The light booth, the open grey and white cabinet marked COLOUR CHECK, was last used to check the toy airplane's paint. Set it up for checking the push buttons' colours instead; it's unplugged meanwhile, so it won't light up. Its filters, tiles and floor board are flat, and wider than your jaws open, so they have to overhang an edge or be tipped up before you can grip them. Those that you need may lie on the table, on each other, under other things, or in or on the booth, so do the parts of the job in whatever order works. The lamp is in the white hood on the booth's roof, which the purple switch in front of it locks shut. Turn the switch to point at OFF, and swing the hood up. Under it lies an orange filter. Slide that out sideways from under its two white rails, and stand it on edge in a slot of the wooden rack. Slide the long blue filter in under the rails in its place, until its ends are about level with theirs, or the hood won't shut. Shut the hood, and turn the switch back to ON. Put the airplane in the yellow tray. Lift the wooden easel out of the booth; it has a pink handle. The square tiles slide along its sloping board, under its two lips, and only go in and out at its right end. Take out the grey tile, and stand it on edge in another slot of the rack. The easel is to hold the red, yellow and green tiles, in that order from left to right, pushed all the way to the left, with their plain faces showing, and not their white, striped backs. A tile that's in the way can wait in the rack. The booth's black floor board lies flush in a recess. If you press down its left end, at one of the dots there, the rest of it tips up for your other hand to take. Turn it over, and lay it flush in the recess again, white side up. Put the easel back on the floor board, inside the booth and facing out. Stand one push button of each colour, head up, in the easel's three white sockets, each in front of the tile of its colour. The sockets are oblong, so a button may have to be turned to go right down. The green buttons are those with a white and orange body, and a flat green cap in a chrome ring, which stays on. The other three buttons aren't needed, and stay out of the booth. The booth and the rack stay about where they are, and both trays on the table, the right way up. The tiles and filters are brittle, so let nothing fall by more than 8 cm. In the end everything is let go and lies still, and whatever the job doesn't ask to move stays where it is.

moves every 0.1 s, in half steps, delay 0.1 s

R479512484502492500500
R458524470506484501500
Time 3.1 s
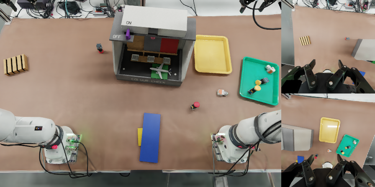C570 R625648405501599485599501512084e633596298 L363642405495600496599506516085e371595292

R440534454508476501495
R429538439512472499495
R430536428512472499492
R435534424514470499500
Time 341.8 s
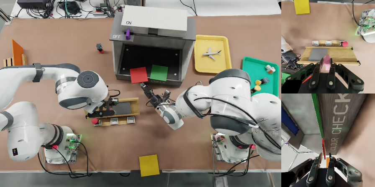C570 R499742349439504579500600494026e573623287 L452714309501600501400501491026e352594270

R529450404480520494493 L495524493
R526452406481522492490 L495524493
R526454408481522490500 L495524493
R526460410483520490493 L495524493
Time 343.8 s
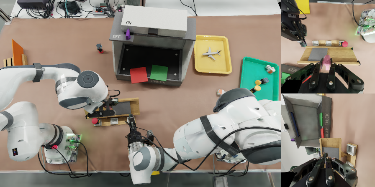C570 R479726298481538591502592461001e574620269 L452714309501600501400501491026e352594270

R393528486493512489498 L495524493
R393530486493512489498 L495524493
R393530486493512489498 L495524493
R395532487493512489498 L495524493
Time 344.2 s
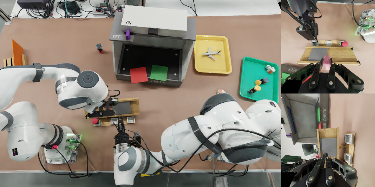C570 R462728295486543589503590457001e566632268 L452714309501600501400501491026e352594270

R401532489493512491498 L495524493
R424530493495510491498 L495524493
R443536511495508491498 L495524493
R460540523497508492498 L495524493
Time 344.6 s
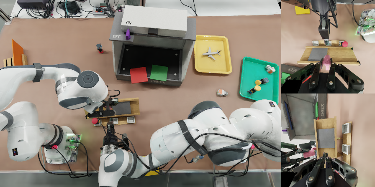C570 R451731294489546588503589454001e560643266 L452714309501600501400501491026e352594270

R469540531497506494498 L495524493
R475534532499506494498 L495524493
R483530535499506494498 L495524493
R487526533501504494498 L495524493
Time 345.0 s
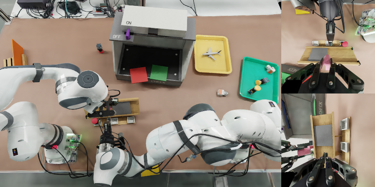C570 R449734296491547588502588453001e558648266 L452714309501600501400501491026e352594270

R491526533501504494498 L495524493
R493524534501502494498 L495524493
R493524534 L495524493
R491524533 L495524493
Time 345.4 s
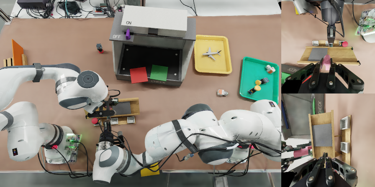C570 R449736298492547588502588453001e557650267 L452714309501600501400501491026e352594270

R489522529 L495524493
R488520525 L495524493
R488516521 L495524493
R486514519 L495524493
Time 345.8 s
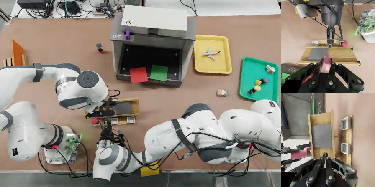C570 R449737300493547588503588453001e557651268 L452714309501600501400501491026e352594270

R489512515 L495524493
R491510511 L495524493
R493504505 L495524493
R496500502 L495524493
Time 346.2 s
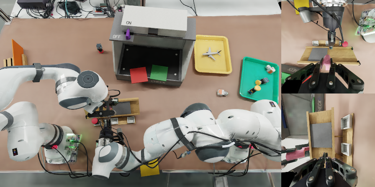C570 R448739302494547588504588453001e556653268 L452714309501600501400501491026e352594270

R496494498 L495524493
R498494498 L495524493
R500496496 L495524493
R502496496 L495524493
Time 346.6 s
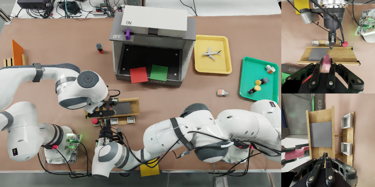C570 R447739302493547588504588453001e556654268 L452714309501600501400501491026e352594270

R502498496 L495524493
R502498496 L495524493
R502498496 L495524493
L495524493
L495524493
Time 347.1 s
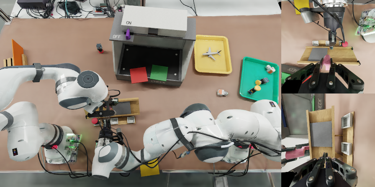C570 R447739301493547588504588453001e556654268 L452714309501600501400501491026e352594270

R504498500 L495524493
R504498502 L495524493
R503504510 L495524493
R504510518 L495524493
R504514524 L495524493
R503520530 L495524493
R502520526 L495524493
R502522524 L495524493
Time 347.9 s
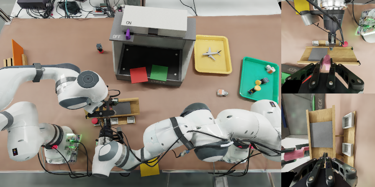C570 R447740304493547588504589454001e556654269 L452714309501600501400501491026e352594270

R502520520 L495524493
R502520518 L495524493
R502518518 L495524493
R502518518 L495524493
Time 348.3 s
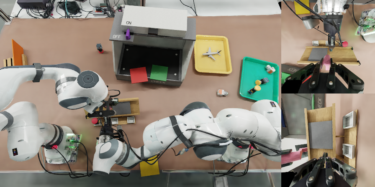C570 R448741306493547588505588454001e556654270 L452714309501600501400501491026e352594270

R502518518 L495524493
R501516514 L495524493
R501514512 L495524493
R501512510 L495524493
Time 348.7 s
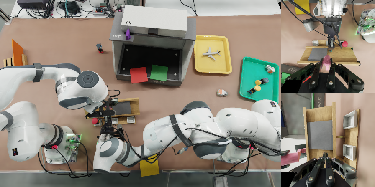C570 R448742307493547588505588454001e556655271 L452714309501600501400501491026e352594270

R501510508 L495524493
R501510508 L495524493
R501510508 L495524493
R501508508 L495524493
R501504506 L495524493
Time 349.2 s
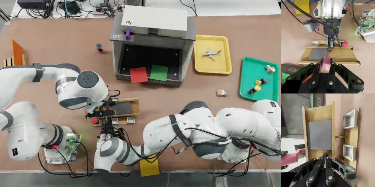C570 R448743308493547588505588453001e556655271 L452714309501600501400501491026e352594270

L495524493
L495524493
L495524493
L495524493
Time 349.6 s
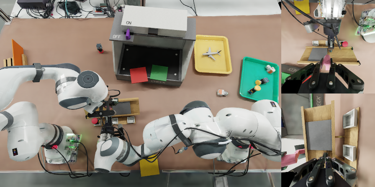C570 R448743308493547588504588453001e556654271 L452714309501600501400501491026e352594270

L495524493
L495524493
L495524493
L495524493
L495524493
L495524493
R508500503 L495524493
R516500501 L495524493
R524498500 L495524493
R532498501 L495524493
R544496502 L495524493
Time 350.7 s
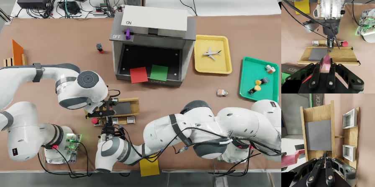C570 R449743308491547588504589454001e557652272 L452714309501600501400501491026e352594270

R552494505 L495524493
R558494505 L495524493
R562492508 L495524493
R566492508 L495524493
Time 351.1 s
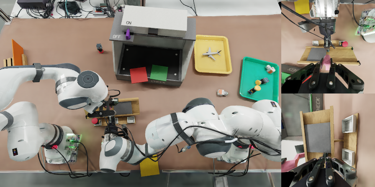C570 R455744308491546588504589454001e558647273 L452714310501600501400501491026e352594270

R566492508 L495524493
R566492508 L495524493
R566494506 L495524493
R566494506 L495524491
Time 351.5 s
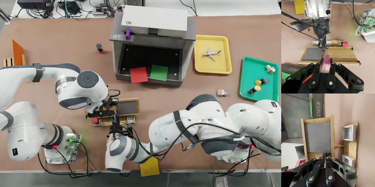C570 R461743309491546588504589454001e561641274 L452714310501600501400501491026e352594270

R566494506 L495524491
R566494506 L493522491
R562494506 L493522491
R552494505 L493522491
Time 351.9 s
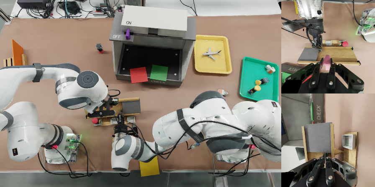C570 R468744309491546588504589454001e563636275 L452714310501600502400502490026e352594270

R546492504 L493522491
R540492504 L493522491
R538494501 L493522491
R534494501 L493522489
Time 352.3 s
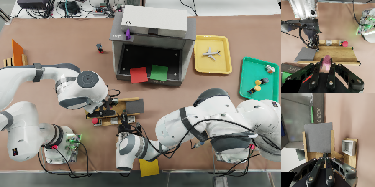C570 R472743310491546588504589454001e565633276 L452714310501600502400502490026e352594270

R532494501 L493522489
R532494501 L493522489
R530494501 L493522489
R524492500 L493522489
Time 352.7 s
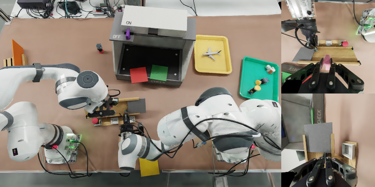C570 R475744310491546588504589454001e566631276 L452714310502600502400502490026e352594270

R520492500 L493522489
R516492499 L493522489
R512494499 L493522489
R512494499 L493522489
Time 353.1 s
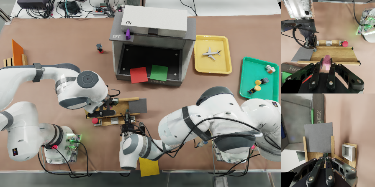C570 R476743310491546588504589454001e566630276 L452714310502600502400502490026e352594270

R512494499 L493522489
R510494499 L493522489
R510494499 L493522489
R508494499 L493522489
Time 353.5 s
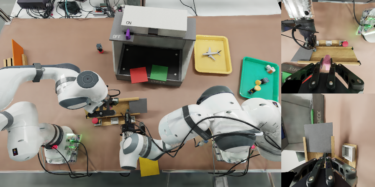C570 R476743311491547588504588453001e567630277 L452714310502600502400502490026e352594270

R506494499 L493522489
R502494496 L493522489
R500494496 L493522489
R496496496 L493522489
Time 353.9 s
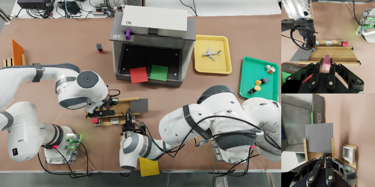C570 R478743311493547588504588453001e567630277 L452714310502600502400502490026e352594270

R494496495 L493522489
R495496493 L493522489
R494496495 L493522489
R494496495 L493522489
R494498497 L493522489
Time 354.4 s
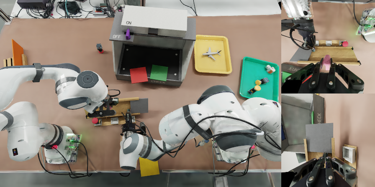C570 R478743310493547588504588453001e567630277 L452714310502600502400502490026e352594270

R496498498 L493522489
R496500498 L493522489
R496500498 L493522489
L493522489
L493522489
L493522489
L493522489
L493522489
L493522489
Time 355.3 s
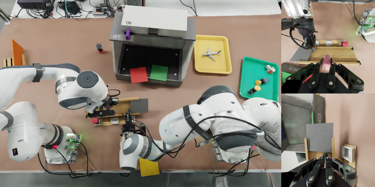C570 R477742310493547588504588453001e567630276 L452714310502600502400502490026e352594270

L493522489
R492494495 L493522489
R487490487 L493522489
R487474467 L493522489
R493462447 L493522489
R504450436494504503498 L493522489
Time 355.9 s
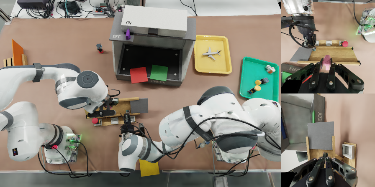C570 R475739305493547588504588453001e568628275 L452714310502600502400502490026e352594270

R512440433487506509498 L493522489
R525438450476508516498 L493522489
R535438469468512523498 L493522489
R548448484461516529498 L493522489
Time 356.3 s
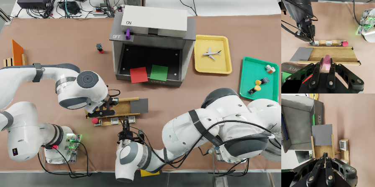C570 R476730296493556583496583444001e573622274 L452714310502600502400502490026e352594270

R555458493459518534498 L493522489
R557466495459520534514 L493522489
R557474491459522534500 L493522489
R555482489459526534500 L493522489
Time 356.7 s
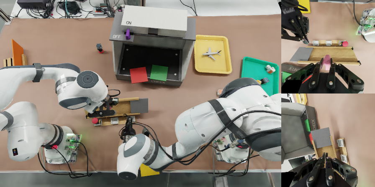C570 R481724295492569572480569431014e582612277 L452714310502600502400502490026e352594270

R553488487461528533493 L493522489
R549494488461530533493 L493522489
R545498488463532531494 L493522489
R543502490463534531500 L493522489
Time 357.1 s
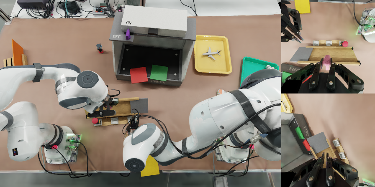C570 R486722292490581558461550422008e591605279 L452714310502600502400502490026e352594270

R541504490463536529500 L493522489
R539508489465538529500 L493522489
R537510491465540527500 L493522489
R535512491467542527505 L493522489
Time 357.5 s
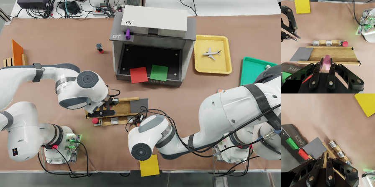C570 R490724291487590542440527424008e598602280 L452714310502600502400502490026e352594270

R533512493468542525505 L493522489
R531514495468544525507 L493522489
R529514495470546523500 L493522489
R526514496470546521500 L493522489
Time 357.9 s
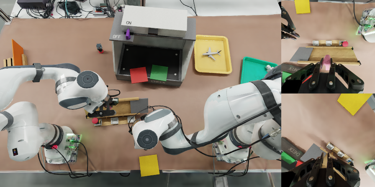C570 R492726289485594531426510434016e601600281 L452714310502600502400502490026e352594270

R526512498470548521500 L493522489
R524510500472548522500 L493522489
R522508502472550520500 L493522489
R522506504472550520506 L493522489
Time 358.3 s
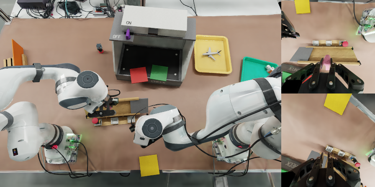C570 R494728288482596520413494452016e603599281 L452714310502600502400502490026e352594270

R520504504474550518506 L493522489
R520502506474550518507 L493522489
R520500506474552518500 L493522489
R519494508474552516500 L493522489
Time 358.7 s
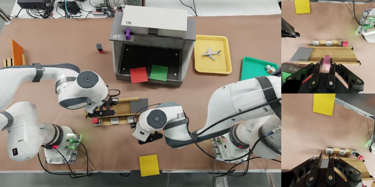C570 R495729288479597510405482475023e605599282 L452714310502600502400502490026e352594270

R519492510474552516500 L493522489
R517486510476552516500 L493522489
R517484510476552516500 L493522489
R517480510475554514506 L493522489
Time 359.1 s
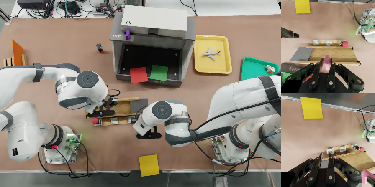C570 R495728289473596502404473505023e608597281 L452714310502600502400502490026e352594270

R519476510475552514506 L493522489
R519472512475552514508 L493522489
R519468512477550514500 L493522489
R519466516477548514500 L493522489
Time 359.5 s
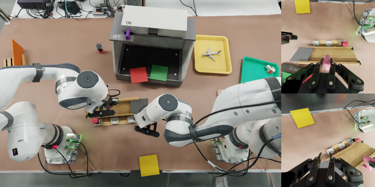C570 R496725289467594495410470530031e611596279 L452714310502600502400502490026e352594270

R520464518477548514500 L493522489
R520462520477546514500 L493522489
R522460522477546512500 L493522489
R522460524475546512505 L493522489
